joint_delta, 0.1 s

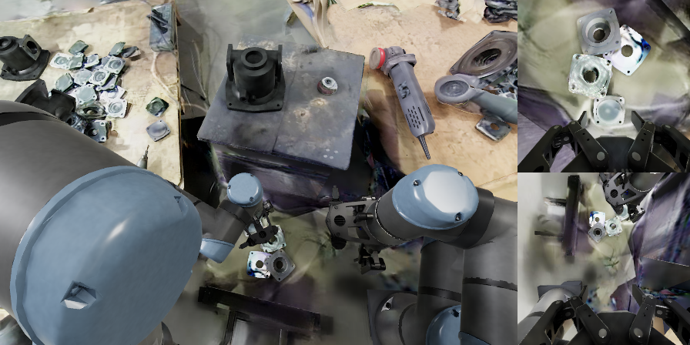R joints -17 -45 -146 -79 90 -17, 179 -200 260, -1 0 -100, 100 0 -1, 88. L joints -118 -117 -142 -12 90 122, 261 49 26, -1 1 -100, -50 87 1, 88. Camera 72 -1 871, 40 4 -92, 4 -100 -2

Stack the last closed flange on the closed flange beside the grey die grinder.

L500468500531500500499
